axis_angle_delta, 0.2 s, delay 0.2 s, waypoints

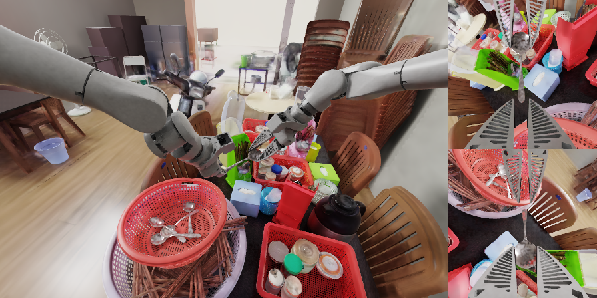R 612 -94 321, 15 53 -84, 79 44 42, 41. L 551 38 297, 56 -28 -78, -80 -43 -42, 25. Base. Camera 53 25 746, 81 1 -58, 1 -100 1

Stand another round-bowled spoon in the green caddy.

right position: 1.1 -0.5 0.3; rotation: -0.44 -0.65 0.62 9.2; gripper: 0.0
left position: -1.3 1.2 -1.0; rotation: 0.40 0.12 -0.91 10.0; gripper: 2.6
